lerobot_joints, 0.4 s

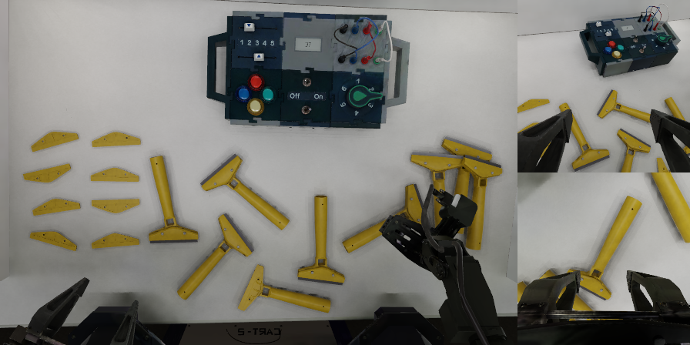R joints -1 -2 52 0 41 34, 241 -288 105, -2 2 -100, 57 82 0, 58. L joints -17 -61 55 -9 40 1, 217 200 359, 75 -36 -56, -35 -93 12, 71. Camera 431 -9 875, -8 1 -100, 0 -100 -1
{"right_j1.pos": -1.0, "right_j2.pos": -1.6, "right_j3.pos": 51.9, "right_j4.pos": -0.4, "right_j5.pos": 40.8, "right_j6.pos": 34.4, "right_grip.pos": 81, "left_j1.pos": -17.3, "left_j2.pos": -60.7, "left_j3.pos": 55.0, "left_j4.pos": -9.3, "left_j5.pos": 40.3, "left_j6.pos": 1.5, "left_grip.pos": 99}

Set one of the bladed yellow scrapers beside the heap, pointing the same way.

{"right_j1.pos": -0.5, "right_j2.pos": 4.8, "right_j3.pos": 51.7, "right_j4.pos": -1.3, "right_j5.pos": 34.3, "right_j6.pos": 46.2, "right_grip.pos": 79, "left_j1.pos": -17.3, "left_j2.pos": -60.7, "left_j3.pos": 55.0, "left_j4.pos": -9.3, "left_j5.pos": 40.3, "left_j6.pos": 1.5, "left_grip.pos": 100}
